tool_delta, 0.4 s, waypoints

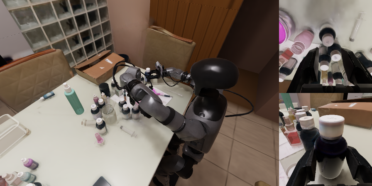R 57 594 754, -99 16 -3, -3 2 100, 48. L -22 513 439, 1 100 -1, -43 0 -90, 39. Camera 654, 0 72 70, 100 0 0

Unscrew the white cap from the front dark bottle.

R496514507497501500457 L500500500500500500501
